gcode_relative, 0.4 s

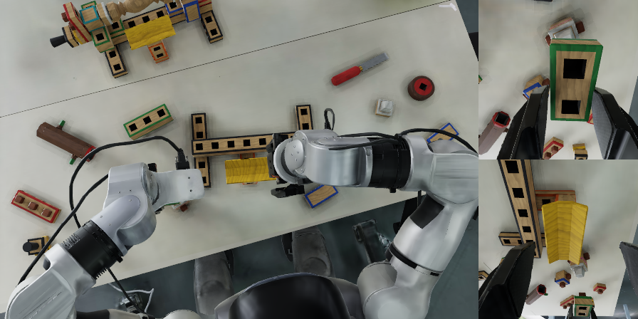R 229 -47 155, 5 23 -97, -99 12 -2, 64. L 229 160 126, -1 1 -100, -100 5 1, 31. Camera 146 32 834, 16 -4 -99, -22 -98 0

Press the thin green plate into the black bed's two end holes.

T1 G91 G1 X-9.3 Y-25.7 Z12.6 A-1.4 B-1.2 C0.5 S63.2
T2 G91 G1 X29.6 Y-31.5 Z12.0 A0.1 B-0.1 C-1.6 S0.0
